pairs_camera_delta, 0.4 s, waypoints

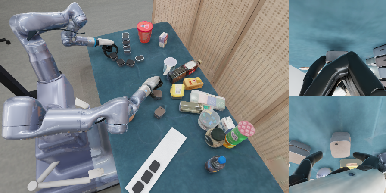R 63 -28 1009, 34 53 78, 16 -85 51, 62, tips 8 88 128, -2 138 145, -13 80 91, -31 83 85, -46 81 73. L -226 -290 1215, 43 84 33, 79 -53 31, 46, tips 13 93 120, 31 132 139, 33 73 86, 42 80 64, 58 79 56. Camera 907, 0 -53 -85

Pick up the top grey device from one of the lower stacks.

R: position x=+1 y=-3 z=+5 rotation rx=-0.9 ry=+1.2 rz=-2.3 grip=+8 thumb thumb_x=+0 thumb_y=+0 thumb_z=+0 index index_x=+0 index_y=-1 index_z=+0 | L: position x=-3 y=+6 z=+13 rotation rx=+0.1 ry=-0.7 rz=-0.2 grip=-20 thumb thumb_x=+0 thumb_y=+0 thumb_z=+0 index index_x=+0 index_y=-1 index_z=+0
